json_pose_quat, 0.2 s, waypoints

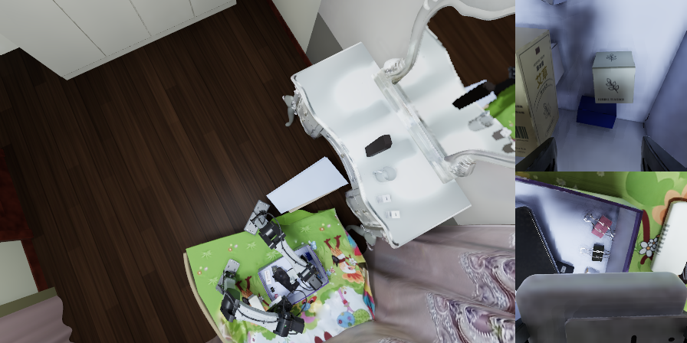R 300 -156 188, -2 0 -100, -40 -92 1, 81. L 349 85 124, 14 8 -99, -90 42 -9, 55. Camera 1 203 1585, -8 16 -98, 89 45 0
{"right": {"position": [0.300, -0.156, 0.188], "rotation": [0.005, 0.979, -0.202, -0.011], "gripper": 0.081}, "left": {"position": [0.349, 0.085, 0.124], "rotation": [0.079, -0.537, 0.840, -0.003], "gripper": 0.055}}

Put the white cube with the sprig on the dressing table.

{"right": {"rotation": [0.004, 0.979, -0.202, -0.011], "gripper": 0.078}, "left": {"position": [0.343, 0.087, 0.118], "rotation": [0.076, -0.533, 0.843, 0.014]}}
